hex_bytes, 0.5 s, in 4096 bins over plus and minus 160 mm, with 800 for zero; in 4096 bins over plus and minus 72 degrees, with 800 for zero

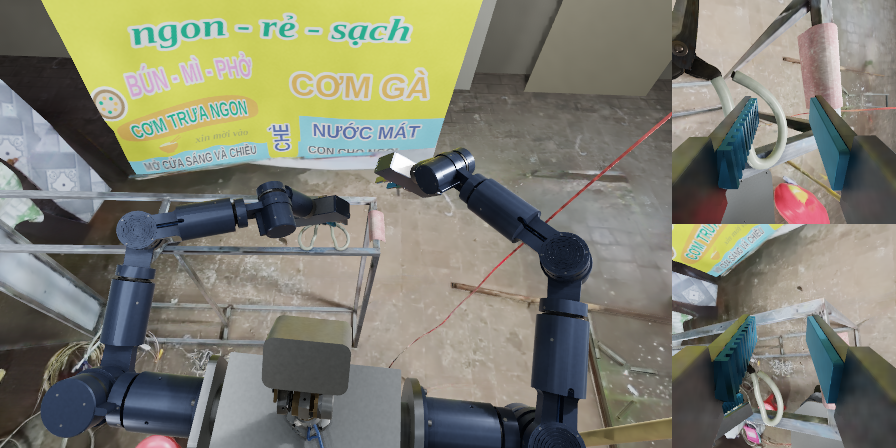R 150 903 684, -40 81 44, 86 49 -13, 31. L 25 978 600, 50 82 26, 86 -49 -12, 31. Camera 2047, 2 85 52, 100 -2 0

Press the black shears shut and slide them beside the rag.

800800800800800800AB870E2AC57479E7CE850AC4
